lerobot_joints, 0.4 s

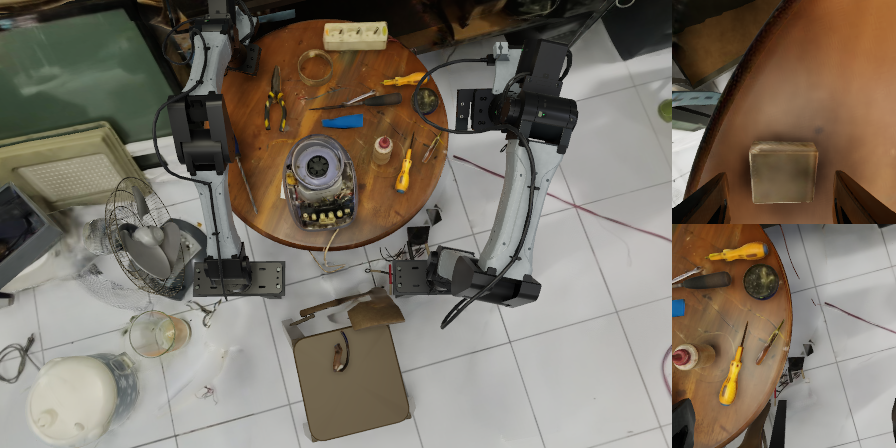R joints -12 77 98 -83 -6 -11, 279 -270 303, 47 2 -88, 2 -100 -1, 98. L joints 1 136 113 -50 5 14, 526 226 24, 28 -8 -96, -24 -97 1, 53. Camera -89 2 1104, 19 0 -98, -1 -100 0
{"right_j1.pos": -11.8, "right_j2.pos": 77.0, "right_j3.pos": 97.7, "right_j4.pos": -83.2, "right_j5.pos": -6.4, "right_j6.pos": -11.2, "right_grip.pos": 100, "left_j1.pos": 1.1, "left_j2.pos": 136.3, "left_j3.pos": 112.8, "left_j4.pos": -50.5, "left_j5.pos": 5.1, "left_j6.pos": 14.5, "left_grip.pos": 54}

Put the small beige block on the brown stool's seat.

{"right_j1.pos": -11.8, "right_j2.pos": 77.0, "right_j3.pos": 97.7, "right_j4.pos": -83.2, "right_j5.pos": -6.4, "right_j6.pos": -11.2, "right_grip.pos": 100, "left_j1.pos": 0.6, "left_j2.pos": 136.9, "left_j3.pos": 111.7, "left_j4.pos": -48.4, "left_j5.pos": 4.1, "left_j6.pos": 13.8, "left_grip.pos": 54}
